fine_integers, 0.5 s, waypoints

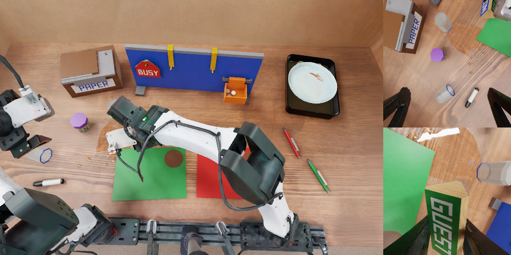R 279 165 97, 35 31 -88, 83 34 45, 36. L 225 380 265, 45 -17 -88, -79 -54 -30, 94. Camera -47 1 799, 45 0 -89, 1 -100 1
27909,16503,9682,15909,24554,7004,3584,22477,37968,26482,-25895,14618,-7427,9408

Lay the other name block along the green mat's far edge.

28974,16199,2535,20179,21118,2913,0,22353,38613,26790,-25598,14622,-7111,9477
